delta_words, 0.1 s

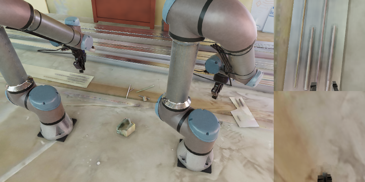R 431 757 833, 0 100 0, 65 0 76, 6. L -343 721 1044, 0 100 -1, 20 1 98, 24. Camera 795, 0 65 76, 100 0 0

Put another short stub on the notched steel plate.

R right 80 down 3 near 80 cw 27 close 6 L right 0 tipaway 0 close 1
